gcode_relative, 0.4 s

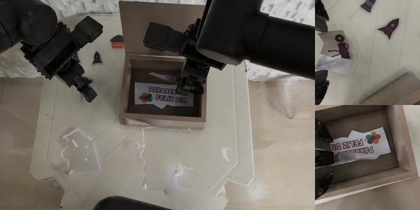R 466 -64 97, 8 16 -98, 96 -29 3, 27. L 462 228 48, -1 0 -100, -63 -78 1, 64. Camera 153 -4 843, 31 1 -95, 0 -100 -1

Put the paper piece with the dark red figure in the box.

T1 G91 G1 X4.3 Y22.7 Z-23.1 A-0.1 B-0.6 C8.4 S19.5
T2 G91 G1 X-0.7 Y-0.6 Z34.8 A0.0 B-0.3 C0.1 S58.0
